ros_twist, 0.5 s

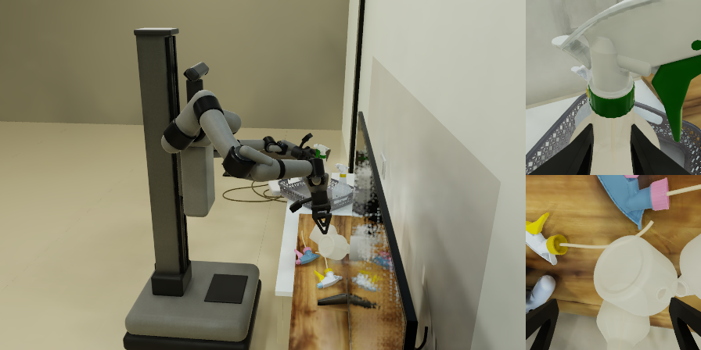R 506 -133 136, 19 -17 -97, 0 98 -17, 89. L 489 466 180, 90 -34 -28, -35 -94 0, 29. Base. Camera 450 -1680 892, -10 93 -34, 99 10 0

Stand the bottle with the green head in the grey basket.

right_twist: {linear: {x: -0.012, y: 0.010, z: -0.015}, angular: {x: -0.12, y: -0.03, z: 0.23}}
right_gripper: {position: 0.089}
left_twist: {linear: {x: 0.022, y: 0.090, z: 0.008}, angular: {x: 0.00, y: 0.00, z: 0.23}}
left_gripper: {position: 0.000}
cmd_vel: {linear: {x: 0.000, y: 0.000}, angular: {z: 0.000}}
